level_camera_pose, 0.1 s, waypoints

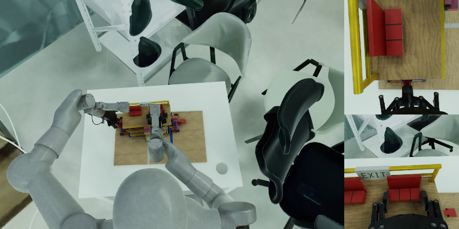R -79 1125 494, -4 50 87, 100 -3 7, 59. L -278 1173 480, 37 93 7, 8 4 -100, 0. Camera 1278, 0 92 40, 100 1 0
R480781374496550587600497507059 L430793370537593507508504400000

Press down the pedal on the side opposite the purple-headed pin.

R480781373496550586600497507018 L430794370537593507508504400000
